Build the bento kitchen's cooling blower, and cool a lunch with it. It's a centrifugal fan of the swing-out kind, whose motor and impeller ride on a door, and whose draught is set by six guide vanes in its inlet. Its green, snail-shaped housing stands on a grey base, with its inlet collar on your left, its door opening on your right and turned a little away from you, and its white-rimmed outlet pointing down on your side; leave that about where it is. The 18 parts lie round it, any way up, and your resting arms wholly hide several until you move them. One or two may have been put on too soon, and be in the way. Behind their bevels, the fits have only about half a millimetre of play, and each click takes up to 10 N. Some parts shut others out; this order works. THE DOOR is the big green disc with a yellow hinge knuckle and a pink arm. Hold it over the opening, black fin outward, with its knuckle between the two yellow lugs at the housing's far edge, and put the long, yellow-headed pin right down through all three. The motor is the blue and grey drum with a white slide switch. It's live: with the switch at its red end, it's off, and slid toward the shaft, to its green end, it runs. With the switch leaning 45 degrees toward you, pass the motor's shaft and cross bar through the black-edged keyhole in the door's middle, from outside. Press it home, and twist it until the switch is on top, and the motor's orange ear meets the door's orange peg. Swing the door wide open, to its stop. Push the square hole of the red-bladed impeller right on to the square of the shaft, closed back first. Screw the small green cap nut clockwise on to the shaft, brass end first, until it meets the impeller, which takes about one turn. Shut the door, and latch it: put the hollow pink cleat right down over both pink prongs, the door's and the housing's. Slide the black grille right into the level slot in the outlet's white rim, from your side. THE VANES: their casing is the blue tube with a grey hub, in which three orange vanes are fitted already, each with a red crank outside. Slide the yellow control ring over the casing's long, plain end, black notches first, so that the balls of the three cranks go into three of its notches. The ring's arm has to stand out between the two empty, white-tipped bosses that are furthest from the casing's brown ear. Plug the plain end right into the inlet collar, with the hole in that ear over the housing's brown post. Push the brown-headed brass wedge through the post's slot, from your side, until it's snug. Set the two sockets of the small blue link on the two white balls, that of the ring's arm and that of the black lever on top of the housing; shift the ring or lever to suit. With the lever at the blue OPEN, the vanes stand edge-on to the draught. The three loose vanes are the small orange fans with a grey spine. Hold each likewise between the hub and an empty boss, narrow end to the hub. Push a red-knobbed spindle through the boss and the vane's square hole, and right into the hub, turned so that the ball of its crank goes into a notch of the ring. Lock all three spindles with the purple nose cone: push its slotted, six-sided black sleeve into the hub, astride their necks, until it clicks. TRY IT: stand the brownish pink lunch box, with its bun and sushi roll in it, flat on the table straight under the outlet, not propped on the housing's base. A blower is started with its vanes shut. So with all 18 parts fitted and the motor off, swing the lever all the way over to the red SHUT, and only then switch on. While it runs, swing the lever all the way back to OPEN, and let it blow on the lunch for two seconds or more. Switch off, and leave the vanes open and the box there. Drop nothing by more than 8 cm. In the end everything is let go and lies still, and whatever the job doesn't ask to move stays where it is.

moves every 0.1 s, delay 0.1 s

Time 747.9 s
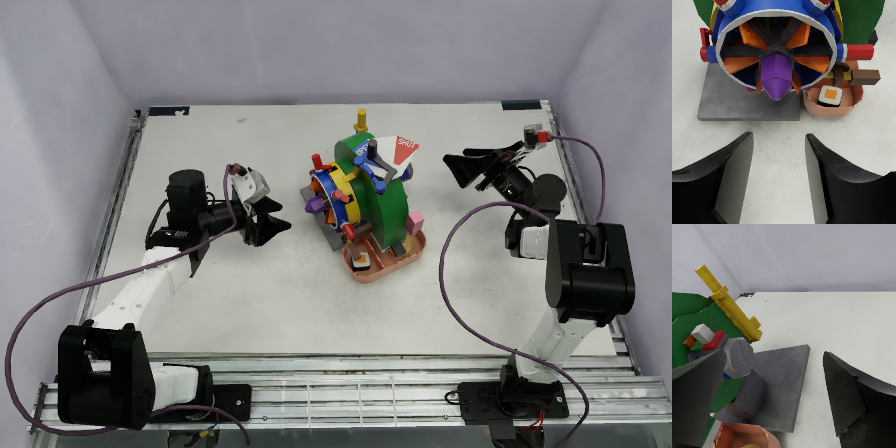C559 R559688411441483579564550558081 L471693377586528542544500410043

hold
hold
hold
hold
hold
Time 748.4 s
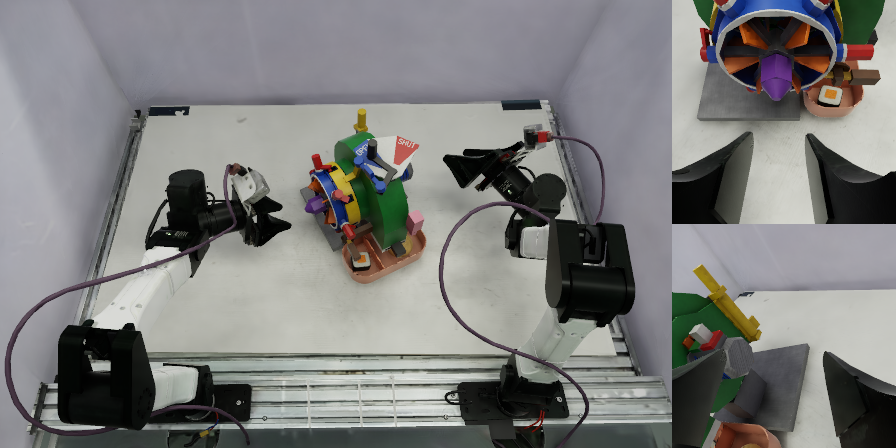C559 R559689411442484580564551557081 L471693377586528542544500410043

hold
hold
hold
hold
hold
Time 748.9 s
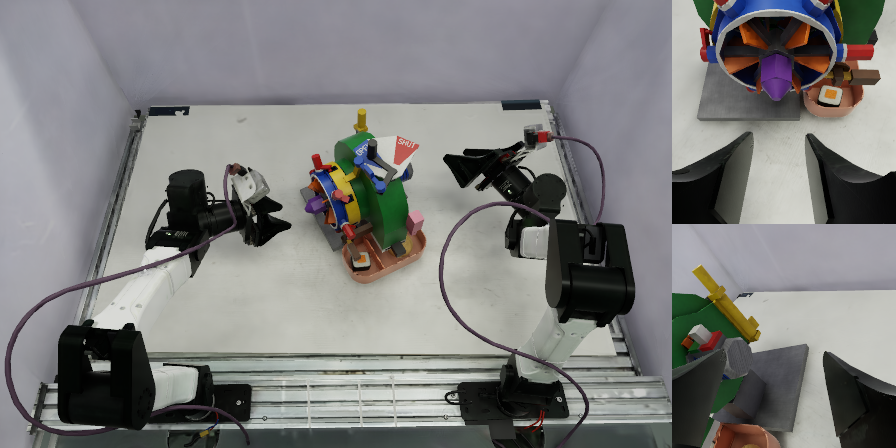C559 R559689411442484580565550557081 L471693377586528542544500410043

hold
hold
hold
hold
hold
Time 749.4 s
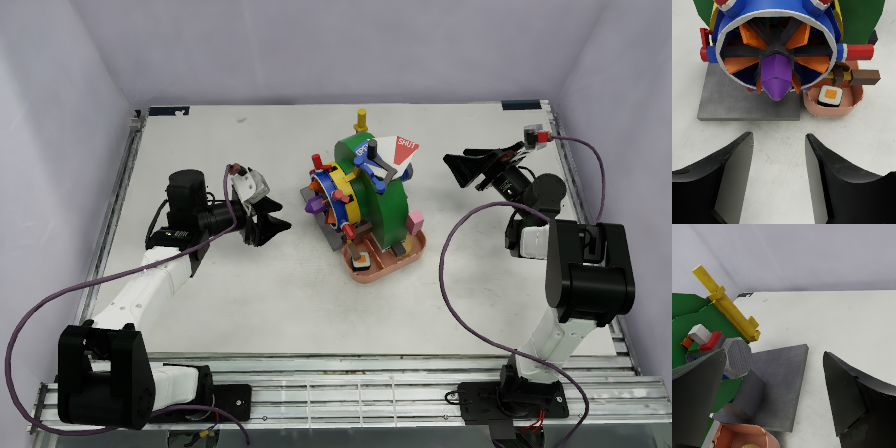C559 R559689411442484580565550557081 L471693377586528542544500410043

done
